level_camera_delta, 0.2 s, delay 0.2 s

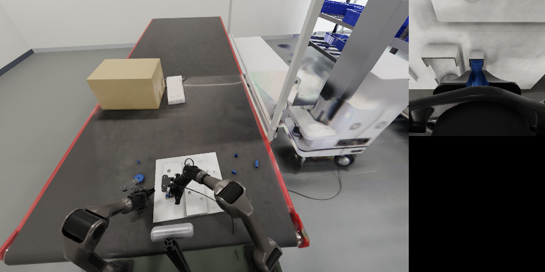R -192 888 435, -48 87 -8, 15 -1 -99, 13. L -360 895 422, -34 82 47, -81 0 -58, 32. Camera 925, -1 72 69, 100 2 0

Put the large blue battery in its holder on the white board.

R499501502504500484487 L500500500500500500468
